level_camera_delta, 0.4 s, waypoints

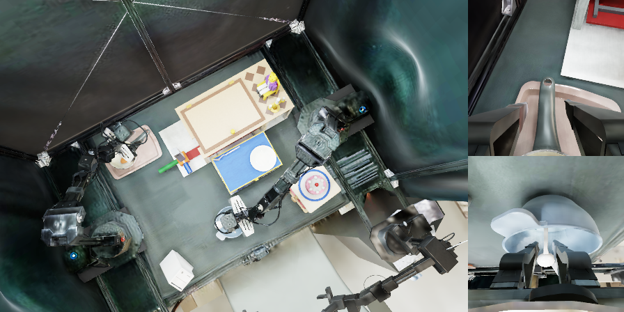R -24 1414 -60, -62 74 -26, 38 -1 -92, 19. L -373 1387 267, 51 71 49, 69 0 -72, 38. Camera 1459, 0 99 14, 100 0 0

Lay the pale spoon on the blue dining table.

R502501502500500500491 L500500500500500500501
